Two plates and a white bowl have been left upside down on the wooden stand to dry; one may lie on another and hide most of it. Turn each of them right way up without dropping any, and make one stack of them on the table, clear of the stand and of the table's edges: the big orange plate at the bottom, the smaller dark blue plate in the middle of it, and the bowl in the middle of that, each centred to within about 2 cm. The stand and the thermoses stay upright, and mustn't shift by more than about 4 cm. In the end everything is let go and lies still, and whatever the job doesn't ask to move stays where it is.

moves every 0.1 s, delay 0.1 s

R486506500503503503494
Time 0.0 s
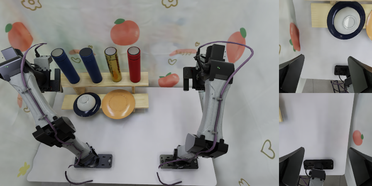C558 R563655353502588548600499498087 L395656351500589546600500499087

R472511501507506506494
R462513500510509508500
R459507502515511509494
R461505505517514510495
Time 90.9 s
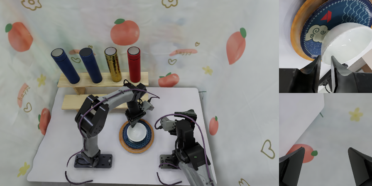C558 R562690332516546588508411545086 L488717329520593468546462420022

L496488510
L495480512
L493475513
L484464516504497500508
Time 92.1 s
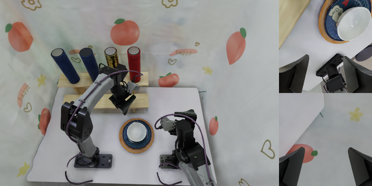C558 R562690332516546588508411545086 L474693343530594486563469428068

L480493509509493501518
L480493509509492501512
L482494509509493501500
L484495510509494501500
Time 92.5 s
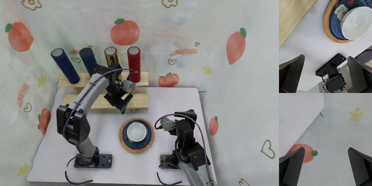C558 R562690332516546588508411545086 L470691344531595491567471431086

L485496510509494502500
L485496510509494502500
L485496511510494501500
L487497510509495501500
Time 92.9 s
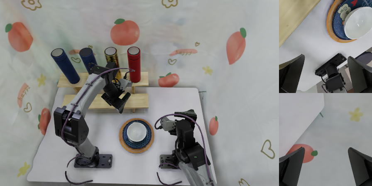C558 R562690332516546588508411545086 L467690344531595494570473434086

L490498510509496501500
L493499510508497501500
L493499510508498501500
L493499510508498501500
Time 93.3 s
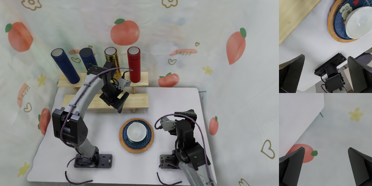C558 R562690332516546588508411545086 L465689344531595495572473436086

L493499510508498501500
L495499510508498501500
L497499509506499501500
L499500507504500500500
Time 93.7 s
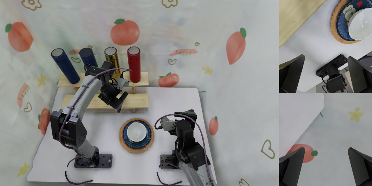C558 R562690332516546588508411545086 L464689345531595499573476436086

L500501504
hold
hold
hold
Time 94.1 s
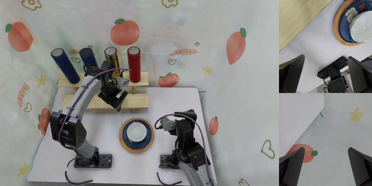C558 R562690332516546588508411545086 L464689347530595503573479435086

hold
hold
hold
hold
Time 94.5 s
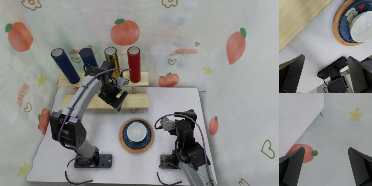C558 R562690332516546588508411545086 L464689347530595503573479435086

hold
hold
hold
hold
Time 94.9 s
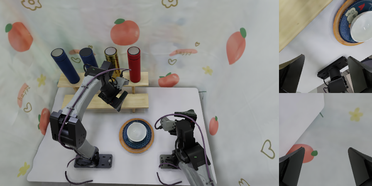C558 R562690332516546588508411545086 L464689347530595503573479435086

hold
hold
hold
hold
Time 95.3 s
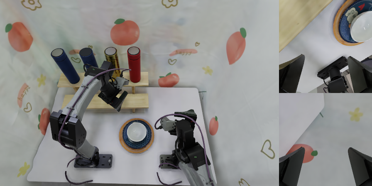C558 R562690332516546588508411545086 L464689347530595503573479435086

done
